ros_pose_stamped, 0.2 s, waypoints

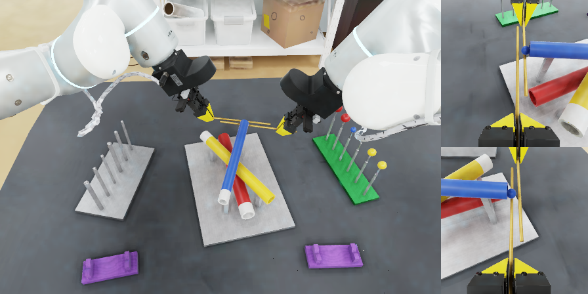R 682 -128 76, 10 50 -86, 98 -21 -1, 3. L 729 48 81, -10 -50 -86, -98 20 0, 4. Camera 183 23 592, 66 -1 -75, -2 -100 -1
right_pose: {position: {x: 0.6818, y: -0.1279, z: 0.0763}, orientation: {x: -0.751, y: -0.606, z: -0.202, w: 0.167}}
right_gripper: {position: 0.0034}
left_pose: {position: {x: 0.7290, y: 0.0485, z: 0.0806}, orientation: {x: 0.610, y: -0.747, z: 0.166, w: 0.205}}
left_gripper: {position: 0.0036}

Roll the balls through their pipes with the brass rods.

right_pose: {position: {x: 0.6790, y: -0.1281, z: 0.0742}, orientation: {x: -0.750, y: -0.607, z: -0.201, w: 0.166}}
right_gripper: {position: 0.0000}
left_pose: {position: {x: 0.7275, y: 0.0484, z: 0.0775}, orientation: {x: 0.611, y: -0.747, z: 0.166, w: 0.205}}
left_gripper: {position: 0.0000}
